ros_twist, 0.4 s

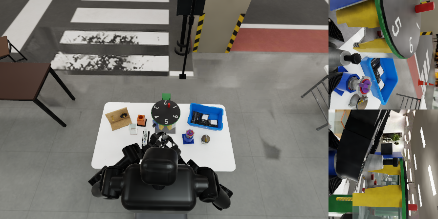R 384 -23 200, 84 54 0, 54 -84 -1, 36. L 385 -31 241, 67 -60 -43, -66 -75 1, 48. Camera -106 -16 1473, 51 0 -86, 2 -100 1

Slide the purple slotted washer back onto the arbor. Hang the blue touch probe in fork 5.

right_twist: {linear: {x: 0.000, y: 0.000, z: 0.000}, angular: {x: 0.00, y: 0.00, z: 0.00}}
right_gripper: {position: 0.022}
left_twist: {linear: {x: 0.000, y: 0.000, z: 0.000}, angular: {x: 0.00, y: 0.00, z: -0.01}}
left_gripper: {position: 0.068}
